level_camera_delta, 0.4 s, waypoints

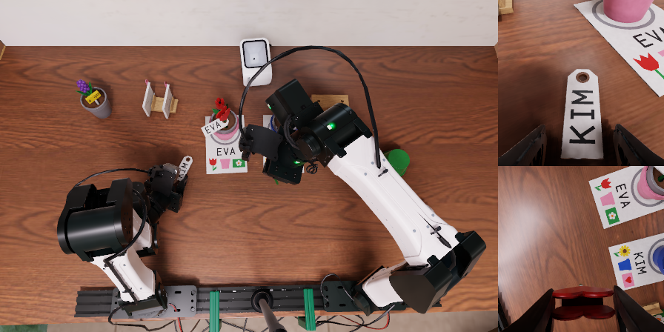R 65 679 239, -33 94 7, 24 1 97, 40. L -174 914 284, 34 50 79, 92 0 -40, 48. Camera 926, 3 94 33, 100 -3 0

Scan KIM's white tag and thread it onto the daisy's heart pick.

R500500500500500500460 L500501500501500499458
